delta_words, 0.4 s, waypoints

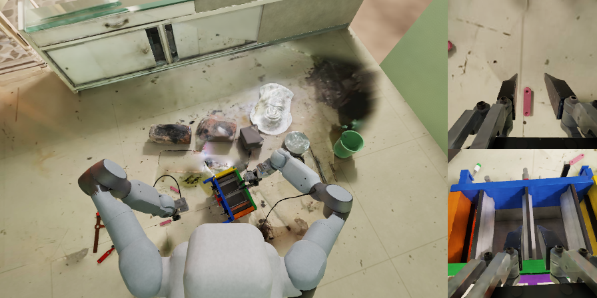R 109 1328 356, -63 71 -30, -42 0 91, 19. L -228 1408 224, 7 100 4, 36 1 -93, 32. Camera 1509, 2 91 41, 100 -2 0

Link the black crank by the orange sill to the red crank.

R right 0 open 1 L left 89 down 44 near 34 tipnear 2 cw 1 tipleft 4 open 1
